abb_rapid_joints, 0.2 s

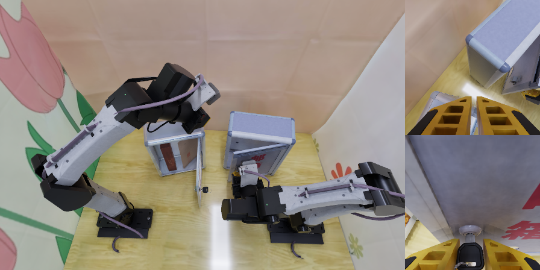R joints 93 67 35 -44 61 73, 135 -109 140, 87 16 -47, 19 -98 1, 19. L joints -51 83 103 -66 3 3, 224 17 350, 39 -57 -72, -82 -57 0, 3. Camera -163 1 873, 53 3 -85, 3 -100 -2
T_ROB_R: MoveAbsJ [92.9,67.0,35.2,-44.4,61.3,73.1], vmax, fine, tool0;
T_ROB_R: g_MoveTo 19.2;
T_ROB_L: MoveAbsJ [-51.1,83.5,102.9,-65.6,3.3,2.8], vmax, fine, tool0;
T_ROB_L: g_MoveTo 3.2;

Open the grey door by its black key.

T_ROB_R: MoveAbsJ [95.5,63.0,32.3,-43.7,61.5,71.0], vmax, fine, tool0;
T_ROB_R: g_MoveTo 14.7;
T_ROB_L: g_MoveTo 2.6;
